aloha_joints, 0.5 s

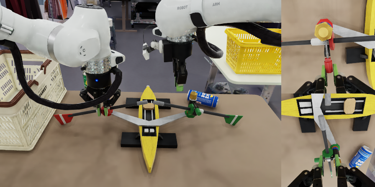R joints 16 11 13 -98 -8 107 -59, 544 -136 193, 0 -10 -100, 100 3 -1, 27. L joints -23 3 -7 -120 1 125 -32, 482 128 118, 1 0 -100, 4 -100 0, 16. Camera -93 -8 585, 83 1 -56, 2 -100 2
[-0.401, 0.052, -0.124, -2.095, 0.015, 2.176, -0.552, 0.18, 0.279, 0.194, 0.232, -1.713, -0.134, 1.863, -1.028, 0.31]

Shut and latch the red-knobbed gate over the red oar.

[-0.404, 0.064, -0.126, -2.123, 0.016, 2.208, -0.560, 0.00, 0.279, 0.194, 0.232, -1.713, -0.134, 1.862, -1.028, 0.31]
